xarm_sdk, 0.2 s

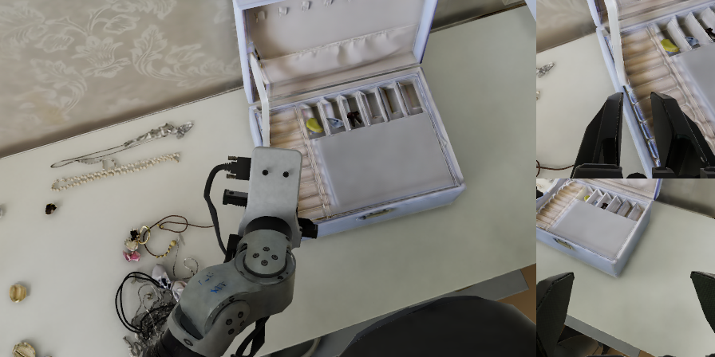R 173 -271 203, 74 36 -57, 40 -91 -5, 82. L 319 0 88, 73 -33 -60, -43 -90 -1, 19. Camera 108 81 769, 30 -10 -95, -32 -95 0
right.set_servo_cartesian([173.3, -270.9, 203.1, -174.7, -55.2, 19.3])
right.set_gripper_position(850)
left.set_servo_cartesian([319.0, 0.3, 88.3, -178.7, -53.0, -26.3])
left.set_gripper_position(200)

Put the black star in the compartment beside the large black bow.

left.set_servo_cartesian([312.4, 58.0, 89.4, -182.4, -50.1, -10.9])
left.set_gripper_position(189)
